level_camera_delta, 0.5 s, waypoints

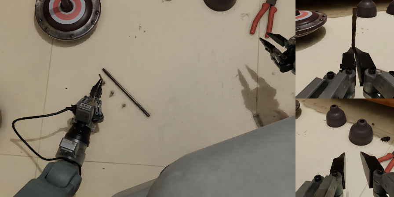R 307 998 330, -47 57 67, 82 0 57, 24. L -135 1125 241, 30 24 93, 95 0 -31, 4. Camera 1191, 0 99 17, 100 0 0

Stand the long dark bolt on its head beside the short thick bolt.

R500501499500500500501 L499505499499500500496
